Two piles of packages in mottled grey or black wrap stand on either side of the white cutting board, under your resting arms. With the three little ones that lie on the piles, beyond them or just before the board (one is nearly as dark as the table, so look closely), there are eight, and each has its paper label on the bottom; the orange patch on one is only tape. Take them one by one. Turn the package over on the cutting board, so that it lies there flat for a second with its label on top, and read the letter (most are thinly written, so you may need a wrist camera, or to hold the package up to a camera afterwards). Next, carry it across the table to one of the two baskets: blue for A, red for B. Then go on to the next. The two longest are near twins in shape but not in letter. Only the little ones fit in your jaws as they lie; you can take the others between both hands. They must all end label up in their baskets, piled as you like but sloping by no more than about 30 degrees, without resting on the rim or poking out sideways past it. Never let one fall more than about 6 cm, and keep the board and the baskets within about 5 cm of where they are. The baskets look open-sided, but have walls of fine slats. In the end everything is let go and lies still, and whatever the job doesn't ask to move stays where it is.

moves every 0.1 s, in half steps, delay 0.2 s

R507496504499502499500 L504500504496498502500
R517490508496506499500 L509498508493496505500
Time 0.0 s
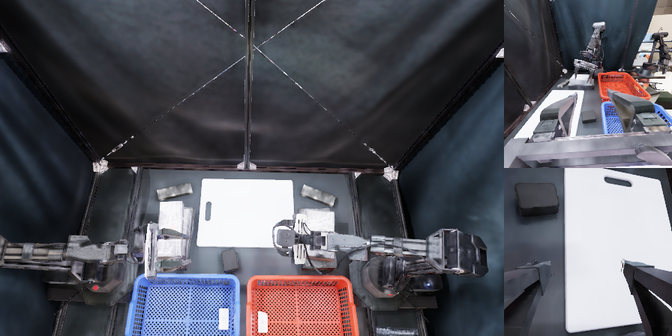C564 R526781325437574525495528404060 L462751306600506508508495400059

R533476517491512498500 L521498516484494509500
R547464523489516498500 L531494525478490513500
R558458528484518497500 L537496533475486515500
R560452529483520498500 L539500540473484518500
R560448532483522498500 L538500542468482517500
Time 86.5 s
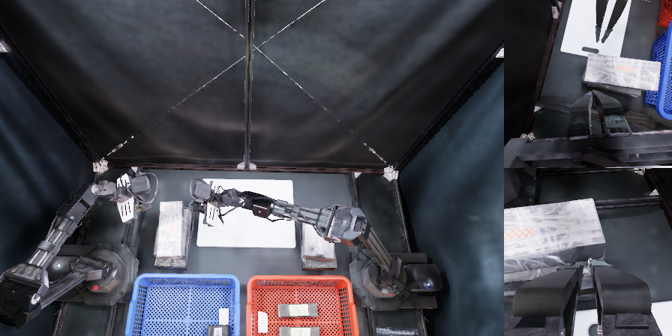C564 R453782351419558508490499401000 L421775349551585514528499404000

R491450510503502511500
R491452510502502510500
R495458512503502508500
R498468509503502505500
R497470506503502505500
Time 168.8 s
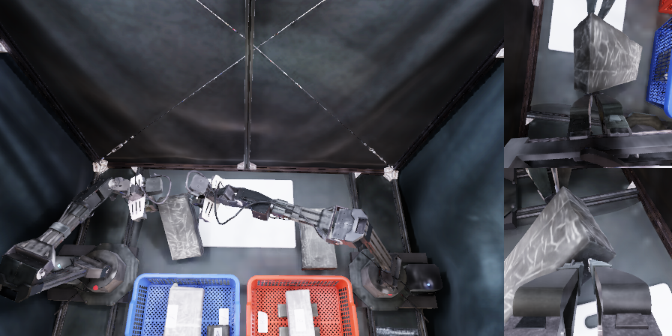C564 R455773354424563517476498403000 L426782350546588503520493402000

R501460457495494503500 L536410490504506493500
R492488464497494500500 L529442494504506493500
R490504467496494499500 L527460497504506493500
R490514469496494499500 L527472497504504493500
R489512471 L524476497504504493500
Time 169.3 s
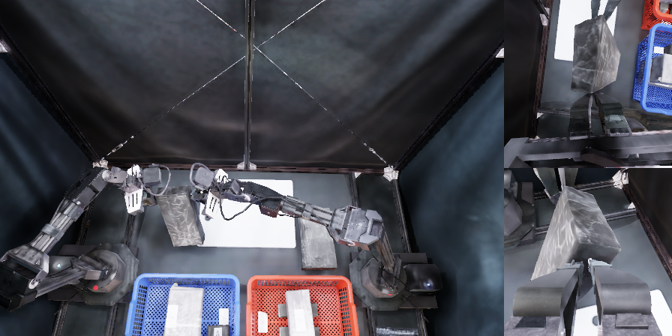C564 R458758351421560516477496403000 L428766349546589502519492402000

R487514470 L527478497504504493500
R487514470 L525478499504504493500
R487514472 L525478496504504493500
R489516474 L525478496504504493500
R489514474 L525478496504504493500
R489512471 L527478497504504493500
R489512471 L525480496504504493500
R487514472 L527478497504506493500
R487514472 L525476499507506493500
R496516478500496497500 L534478501508506491500
R505514480503498494500 L544476508511504491500
R524516492508498488500 L565478518516504491500
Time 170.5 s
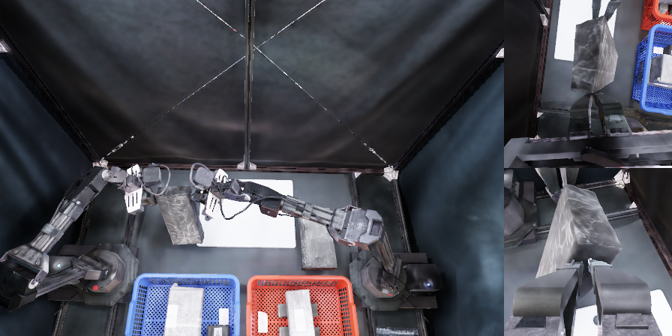C564 R458758351421560515478495403000 L428766349546589502520492402000

R541520499512498484500 L582480522522506490500
R553526507515500481500 L597478530526506489500
R559528510516500479500 L601476531529508489500
R560528511516500479500 L604476531530508487500
R562532512514498478500 L606472531530508487500
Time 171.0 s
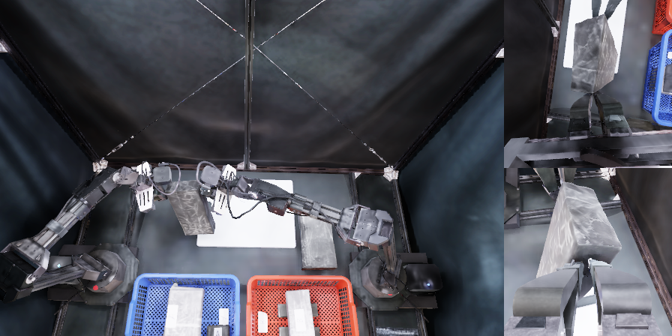C564 R467757356427564522477508403000 L437766354547587513520504402000

R562534515516500476500 L606472531530506487500
R559534512516500476500 L606472531530506487500
R557534514517498478500 L608468532532508486500
R556534515515498481500 L608466532532508486500
R556536518513498485500 L607462534530508487500
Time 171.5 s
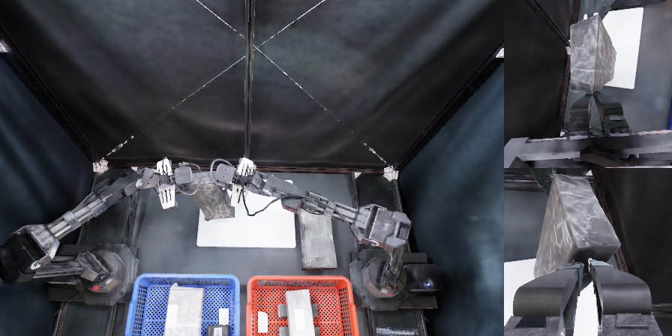C564 R482757364437569535477526406000 L453767363549582528520521404000

R552534520515498489500 L607460534529508489500
R551534524515496492500 L605456535529510489500
R551532527517496493500 L605458533529510489500
R551530527515496495500 L606454531528510487500
R550530528515496495500 L609454528528510487500
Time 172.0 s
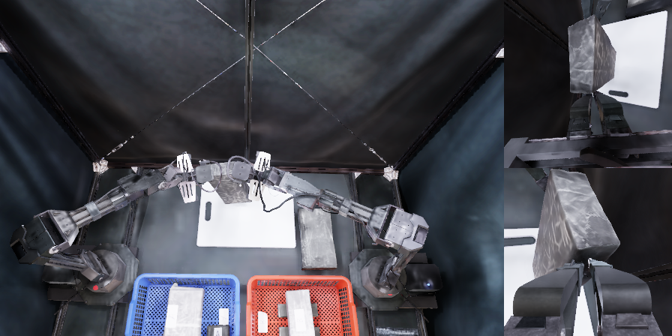C564 R497757374442568546477540411000 L468768373550576541519537409000

R547538523514496496500 L606460523528510487500
R545546516512496495500 L604466516525510487500
R534556493507496495500 L593476492519512488500
R525566472500496494500 L584482473515512489500
R510566444494494495500 L568482443509512490500
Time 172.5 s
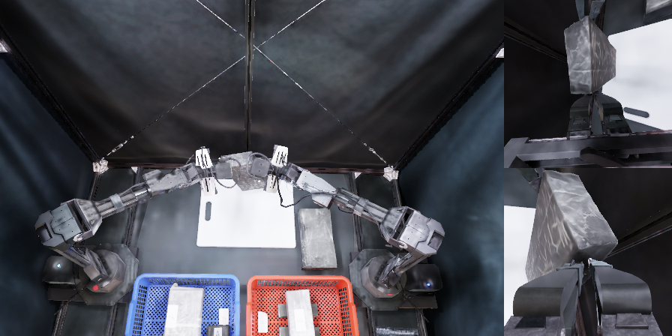C564 R511758383443561556477553418000 L482770382551569551519548415000

R502562423490492493500 L555478421504512490500
R491564403484490491500 L543486401495514493500
R481568389477488490500 L532484392491514495500
R481572383472486489500 L528486388487516494500
R484578383468486488500 L527488390481516494500
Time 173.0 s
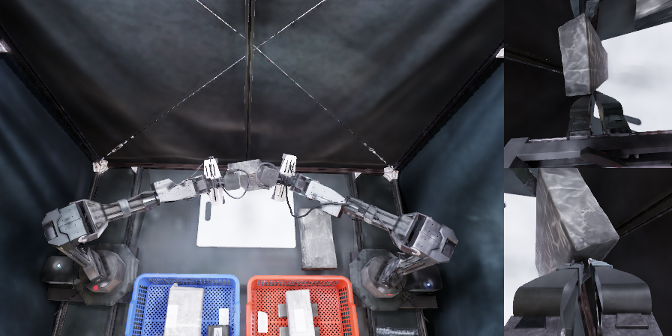C564 R516761376443561555477552418000 L487774374552570549517548414000

R487586389465486488500 L525492394478516494500
R487588392464486489500 L524496398477516493500
R487592394464486489500 L524502401477516493500
R489594396464484489500 L523508408475514491500
R489596401463484491500 L524512417477514490500
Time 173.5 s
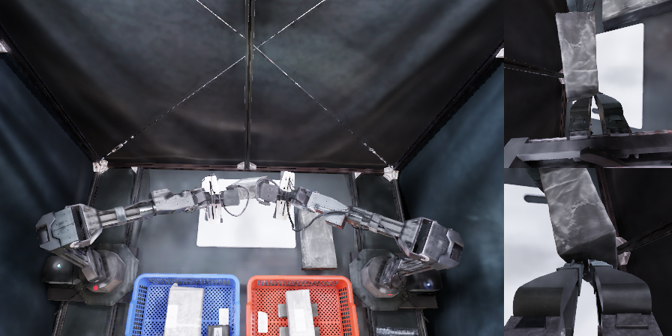C564 R516768359441571539483537408000 L487781356551579533511532406000

R489600404463484491500 L523520421475514491500
R489608410463486491500 L522530431475512491500
R493610415464488489500 L522538436475512491500
R492612425467490492500 L523542448478510491500
R494610432471490493500 L525542458482506490500
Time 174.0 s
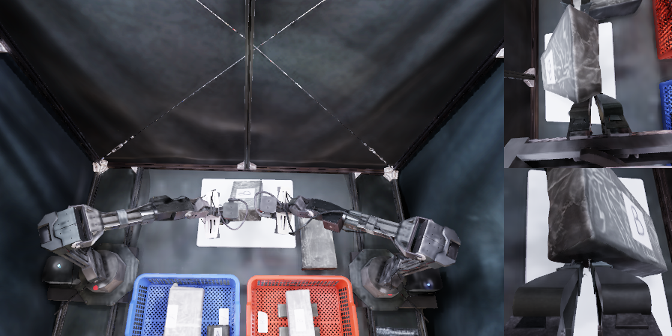C564 R516781345441578518493517402000 L487791341552585511502511401000

R494610444477494493500 L524546468490504491500
R495604455483498492500 L524544476495502490500
R502598462488500492500 L520538483500500492500
R506592463491500492500 L516534485501500493500
R522576469491500492500 L500518492501500496500
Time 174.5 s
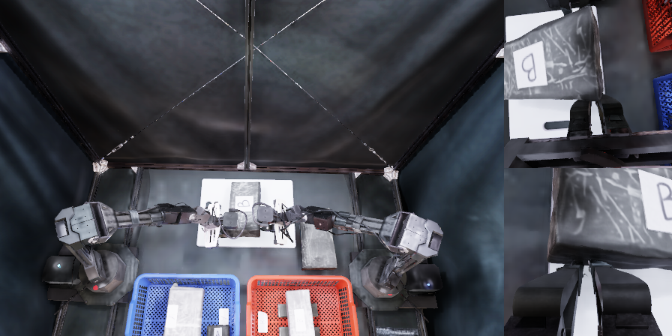C564 R515798338442581505498505400000 L486806334552585498498499400000

R540564471489498488500 L484508494501500499500
R547552496489500488500 L478498513
R549544517491500489500 L476490535
R540540542492502490500 L485484559
R532536548492502490500 L494484564
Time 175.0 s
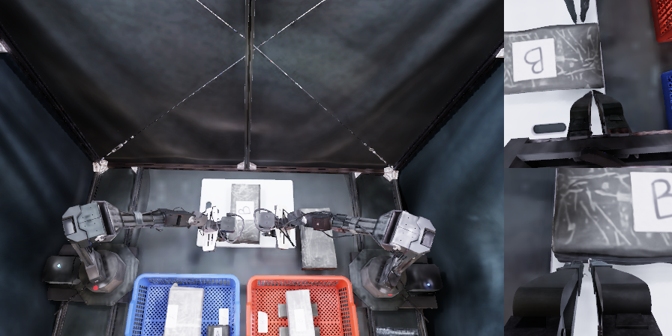C564 R518805337442581503500504400000 L483813333552585498498499400000

R520536537492502490500 L506482556
R512534532491500492500 L510484546
R511534523491500492500 L509484541
R510532522493500493500 L511482539
R511532518493500493500 L509484535
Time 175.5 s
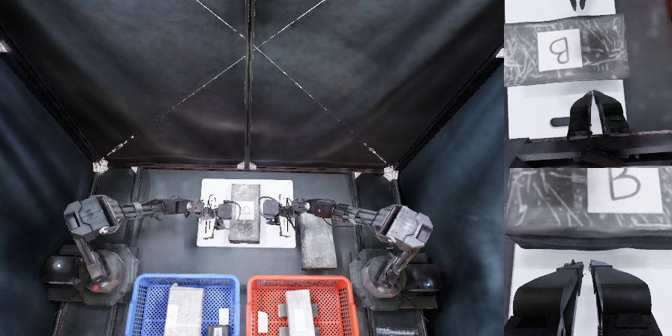C564 R521806348443582504498503400000 L481813344552585498499498400000

R511532512493500493500 L509484529
R510534504493500493500 L508484524
R510532504493500493500 L508484521
R509532502493498493500 L511484523
R509532508493500493500 L508484524
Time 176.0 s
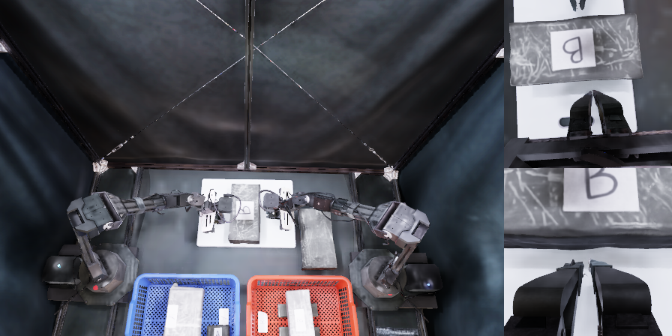C564 R521806353443582504498503400000 L481812349552585497499497400000

R509532505494500492500 L508484524
R510534498493500493500 L507484517
R510534492493500493500 L508484510
R510532492493500493500 L509484508
R509532490493500493500 L509484508
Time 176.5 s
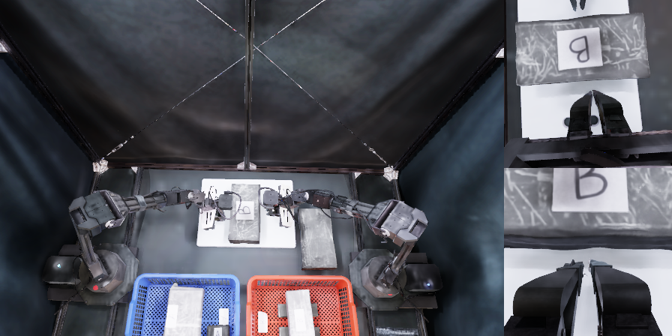C564 R521806355443582504499504400000 L481813352552585497499497400000

R509532490493500493500 L509484508
R510524492494500495500 L506486508
R505516494 L505486507
R504508496 L504488504
R503504497 L501492501
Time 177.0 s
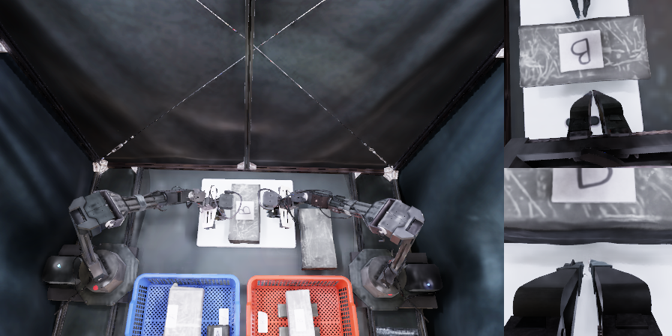C564 R522809354445584501499501400000 L482812352553585498499498400000

R503502497 L501494501
R503502497 L500496500
L500498500
hold
hold
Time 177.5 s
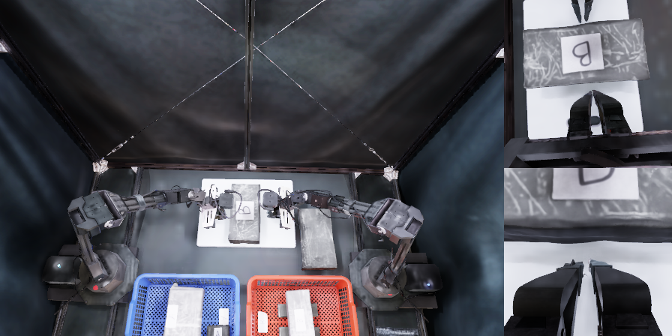C564 R522809354446584501499501400000 L482811353553585498498499400000

hold
R493502505 L502500504
R486502506 L503500508
R468498512 L512500514
R451492518 L519502515
R448486513503498505500 L525502509499502499500
R448482501505496507500 L528500501
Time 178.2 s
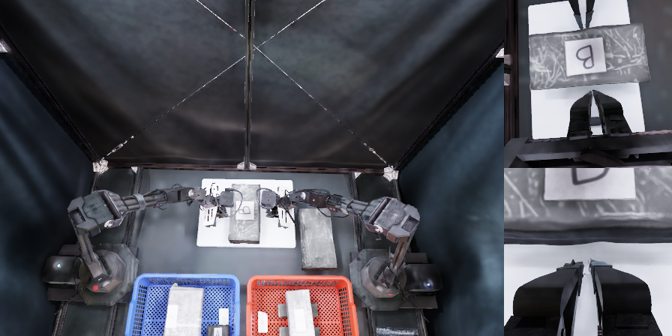C564 R521811356447585501498499400000 L484809354554584499498500400000

R456480492505494507500 L525500493499504499500
R463478494505496507500 L522498490
R464466492505496507500 L520488486500502497500
R465456488505496507500 L523478486
R471438479505494507500 L528460474
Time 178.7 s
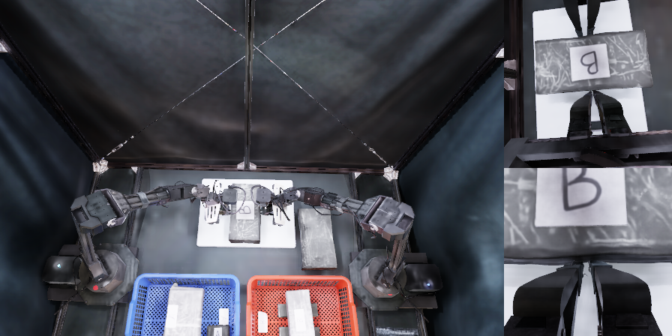C564 R517810357446584501497500400000 L486808356555584499498500400000

R476422467506494508500 L534440466501504496500
R483412453508492510500 L541432448503506494500
R494416438505492510500 L549432436503506494500
R500420425503492508500 L555434423503508494500
R502422423505494507500 L555432421503508494500
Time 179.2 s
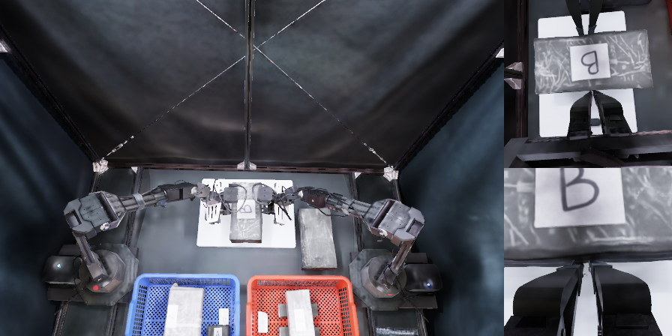C564 R518802355446584502496500400000 L487801353555584500501499400000

R501426421505494507500 L555432421503506494500
R504430420505492507500 L555434418503506494500
R506432419503492505500 L556436416504508493500
R506434419503492505500 L558436418504508493500
R508438419503494505500 L558438418504506493500
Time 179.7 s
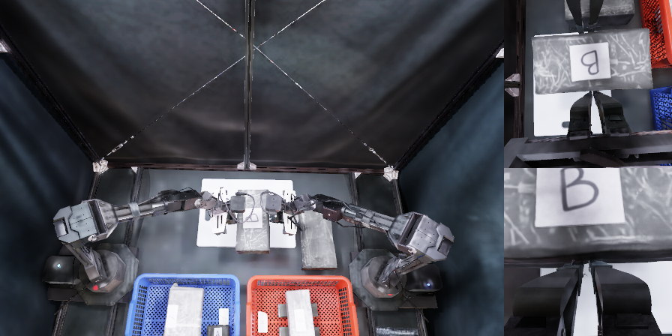C564 R524790343446584502496500400000 L493791341554584500501498400000

R508440419503494505500 L559438416504506493500
R510446417503492505500 L559442413502506491500
R513450417503492505500 L560442412504506490500
R511452416502494507500 L559446413504506490500
R513456417500494506500 L560446412502506489500
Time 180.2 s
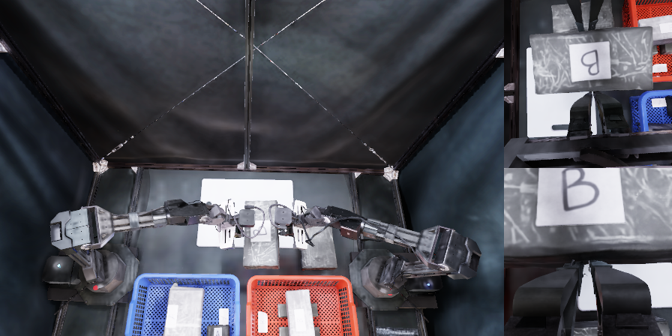C564 R531781328447585502496500400000 L500783327553585500502499400000

R514462416502492504500 L560450412502506489500
R515466417502492504500 L562456413502506491500
R517472416502492504500 L563464412502504491500
R517476416502492504500 L563470414502504491500
R517480416502492504500 L563472414501504490500
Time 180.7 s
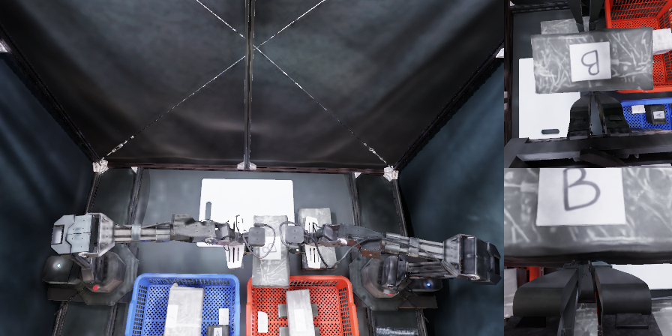C564 R538775312448586501497500400000 L507776311553585500501499400000

R517482418500492506500 L562476419501504490500
R517486418500492506500 L564478420501504490500
R517488418502492504500 L561482423504502490500
R518492420502492504500 L561484426504502490500
R520494421503492505500 L561486429504502490500
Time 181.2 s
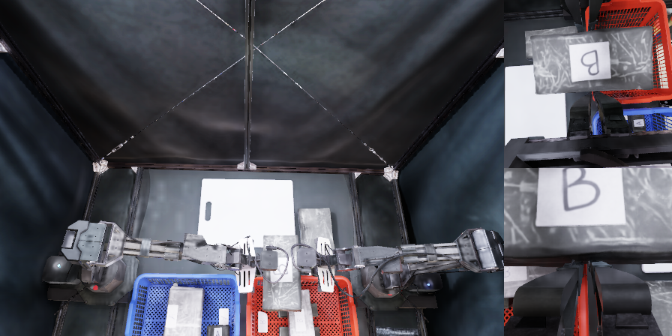C564 R546773295450587500497498400000 L515775294553585499501498400000

R519498425503494505500 L563486433502500489500
R519500425503494505500 L562488434502500489500
R519502428504492504500 L560490439504500487500
R514502437504492504500 L555490450504500487500
R507500453506492505500 L549488466502500486500
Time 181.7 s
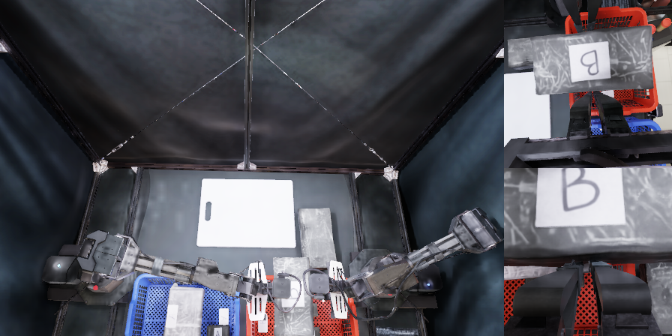C564 R554775278451587498498496400000 L523776277554584499500498400000

R502502462506494505500 L543490476504498487500
R501502469504496504500 L540490482502498486500
R500500470504496504500 L538488488502498486500
R499500475504496504500 L536486492502498486500
R493498478506494505500 L532484494502498489500
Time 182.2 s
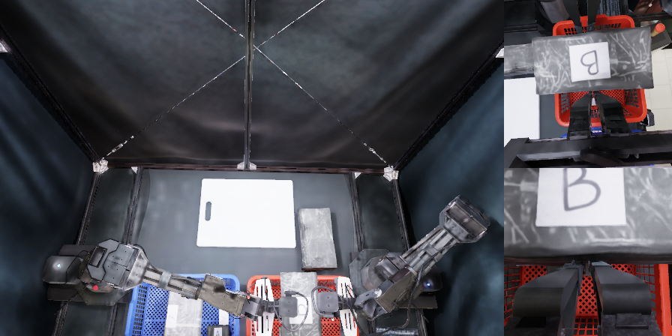C564 R558776269452587497499496400000 L528778267556583499500499400000

R491496484505494507500 L530486497502500489500
R489494485505496507500 L528486498502500489500
R491494486503496505500 L530488500502498489500
R493496483503496505500 L530486497502498489500
R489494485503496505500 L527486500502498489500
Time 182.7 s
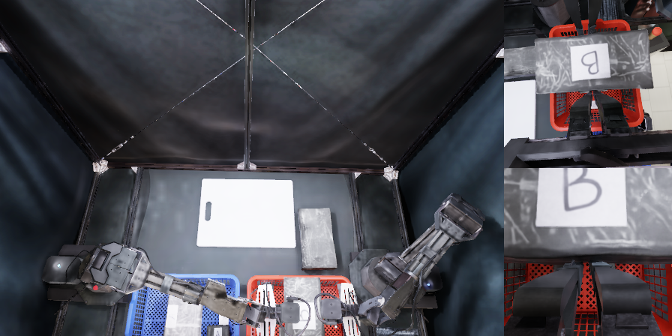C564 R560777265452588497500497400000 L530778264558582499500499400000

R488494489505496507500 L526484504502500489500
R486494495505496507500 L525484509502500491500
R484492494503496505500 L523486510502500491500
R484492497503496505500 L520484510502498491500
R483492498503496505500 L521484513502498491500
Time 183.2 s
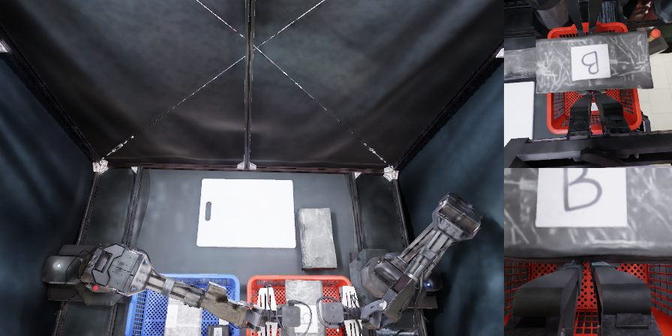C564 R561778263452588497500497400000 L531778262559581499501499400000

R484490497503498505500 L522484512502500491500
R483490498503498505500 L521484513502500491500
R483492498503496505500 L521484513502498491500
R483490498503496505500 L521486513502498491500
R483498498503496505500 L521494513501498493500
R484506499503498505500 L521502513501498493500
R486524501503496505500 L521520516501498493500
R487538502503496505500 L521536519503498494500
R485542502502496507500 L517548520
R485538505502496507500 L517544523503498497500
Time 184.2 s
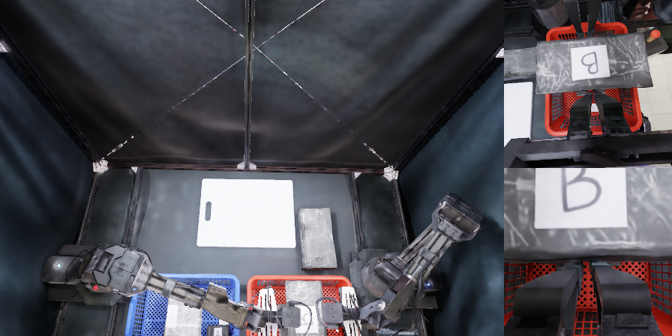C564 R562781263453588497500497400000 L532781262560580499501498400000

R485532502503496505500 L515540522
R485520502503498505500 L515526525
R485516502503498505500 L514520523
R485514502503498505500 L515518525
R486514501503498505500 L514520523
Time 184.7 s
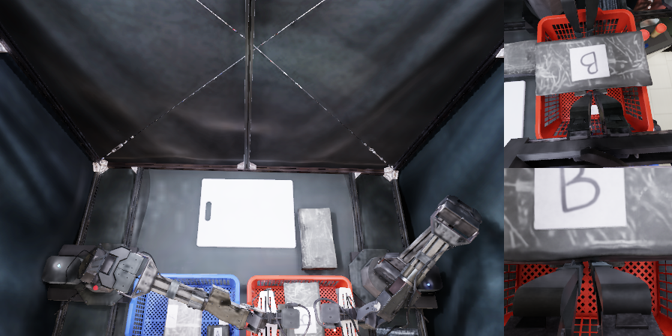C564 R562789264452588497501497400000 L532789262559581499500499400000

R486512501503496505500 L514520523
R486510501504496504500 L514514523503498497500
R487510499 L515516525
R486510501 L515514525
R487504499 L515508525
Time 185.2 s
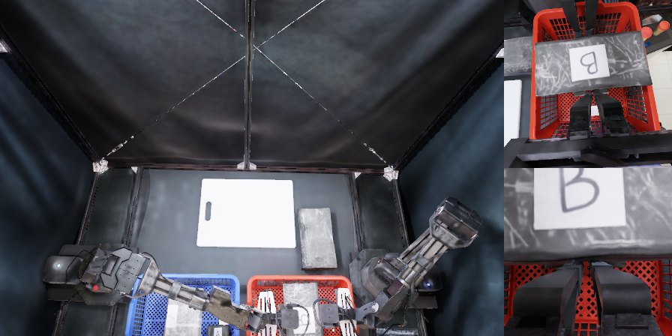C564 R562793264452588497501497400000 L532793262559581499500499400000

R486500498 L515504525
R487498499 L514504526
R487498499 L515502525
R487496499 L517502526
R487496499 L513504525
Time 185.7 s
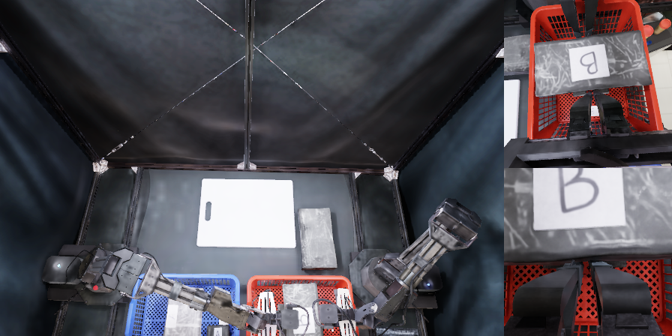C564 R562794264452588497501497400000 L532794261558581499500499400000

R487496499 L515502525
R486496501 L515502525
R490494499 L511502521501498499500
R494492497504496501500 L505502518503498500500
R505480497 L493492510503498503500
R517468493503498500500 L482484505505498507500
R522450496503496497500 L478460507503500505500
R526440504505496494500 L481430512501500501500
R523448526508498488500 L495426533
R519460544510500482500 L506436551501498496500
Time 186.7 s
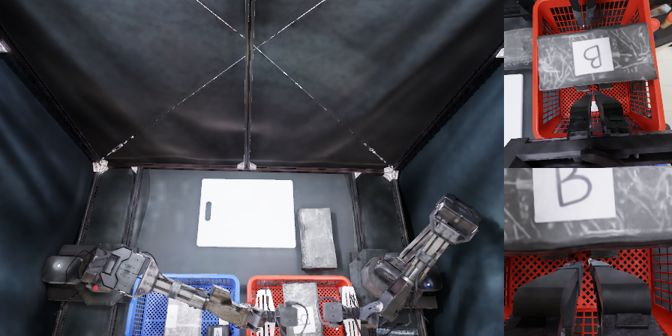C564 R566789266454589500499500400000 L529792264554584501502500400000

R516476560510502480500 L515450573501494493500
R512484570507504480500 L519460581500492492500
R514492571505504480500 L519470584501494493500
R514494571502506480500 L519476584501494493500
R514498571498506482500 L517482580502494491500
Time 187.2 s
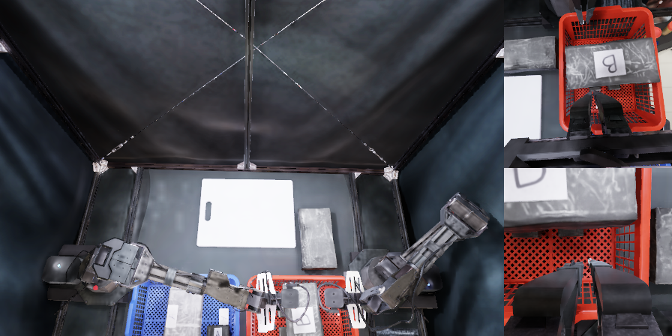C564 R571784279467594506500507400000 L530784276555583502504500400000

R512500573495504482500 L517486580501494493500
R514504574492504485500 L514490580501496493500
R517508574491504486500 L514490580501496493500
R517510571490504491500 L516494581501494493500
R518514570488506492500 L514500583503494494500
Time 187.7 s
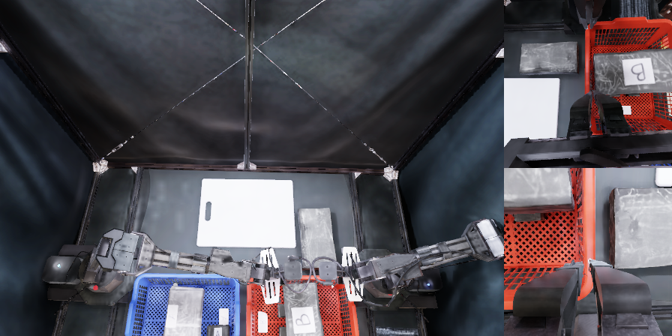C564 R574783295479598504499504400000 L534782293558581505508500400000

R518512570487506496500 L516506578503494494500
R518514570487506496500 L517512580503494494500
R519518571487506499500 L520518577501496496500
R516518569486506504500 L521520581501496496500
R515518573489506509500 L521520581501494496500
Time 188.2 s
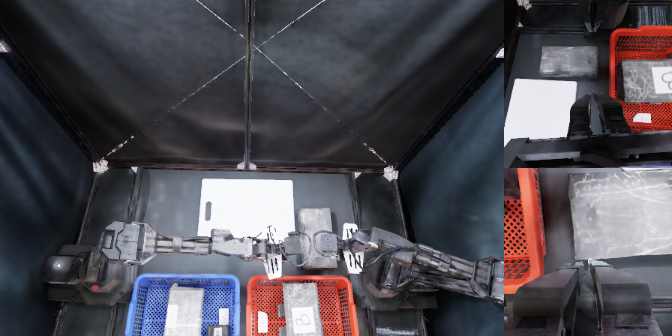C564 R578785312481598498496497400000 L536782310561579508513500401000

R513518576489508512500 L521522581503494494500
R511518577494508516500 L520522577503494494500
R511516580495508517500 L520526577503494494500
R510516582501508520500 L520528577500494494500
R509514583504510520500 L521526578501496493500
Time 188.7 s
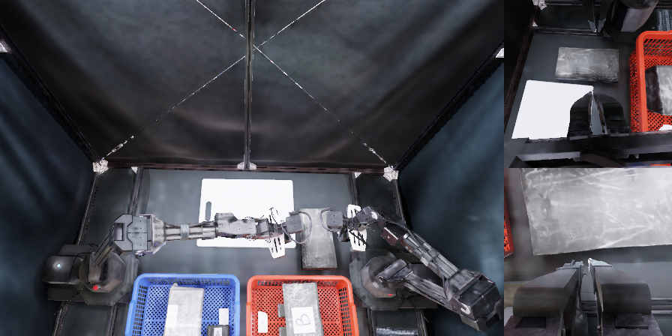C564 R583790328474596493493491401000 L540787327563577511517500401000

R509516580507510519500 L520528574501496496500
R505514575510510519500 L518526564501496496500
R505510561509508514500 L515520546
R503508551509506511500 L512520538501498496500
R501508544508504510500 L513516530
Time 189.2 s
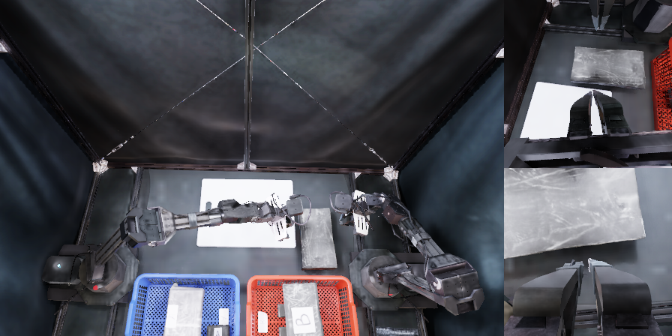C564 R586794343461592499487493401000 L543793343565575513520499402000

R502506540509504508500 L511514529
R503506535507504507500 L510512525503498497500
R502504531506504505500 L508508521
R500504521503502505500 L509504514
R501502520504500504500 L508508512
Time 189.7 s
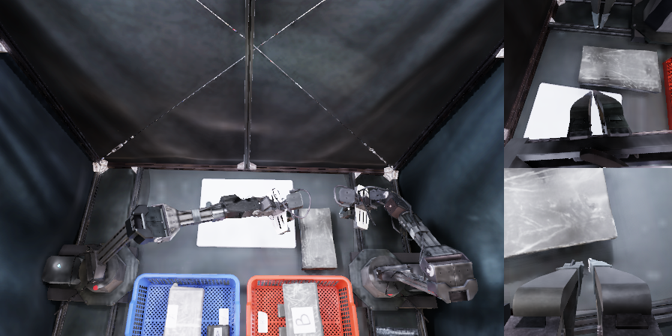C564 R587796351456590505483498401000 L544797349566574514522499402000

R500504521504502504500 L507508517
R500504524504502504500 L505512518
R501504520 L506508514501498499500
R498500514 L508500510
R498498509 L505498507
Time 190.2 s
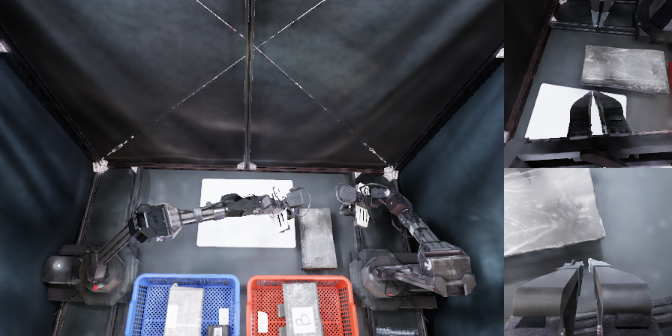C564 R588797354454588508482500402000 L545799351566574514522499402000

R498498509 L504500504
R498498509 L504500504
R498498509 L506500503
R499498507 L503498503
R499498504
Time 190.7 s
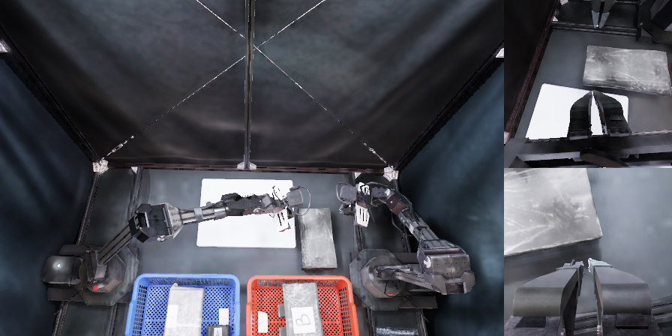C564 R588797354454588509482500402000 L545799352566574515522499403000

hold
hold
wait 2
R499510501 L501510499
R497520503 L500520500499498501500
R496542502 L501544501499498504500
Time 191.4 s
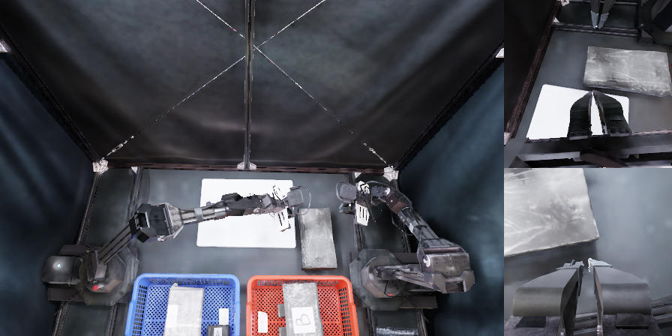C564 R588797355453588509482500402000 L545799352566573515523500403000

R494560495499498501500 L500562500499500507500
R488568489 L510566498
R479566484 L520560496
R469548480 L528540496
R462532479 L535522491501500499500
